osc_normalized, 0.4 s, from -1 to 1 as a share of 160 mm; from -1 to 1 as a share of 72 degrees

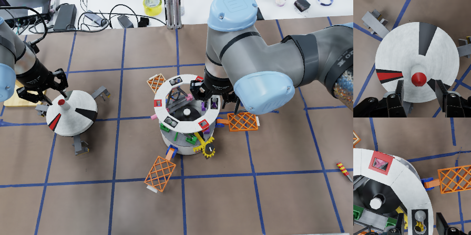R 473 -103 233, -1 -1 -100, -14 -99 1, 46. L 552 390 183, 0 1 -100, 51 -86 -1, 46. Camera 171 -8 803, 42 2 -91, -4 -100 -4

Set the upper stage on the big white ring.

[0.003, -0.007, 0.277, 0.000, 0.001, -0.013, -0.05, 0.007, 0.001, -0.183, 0.000, 0.000, 0.000, -0.04]
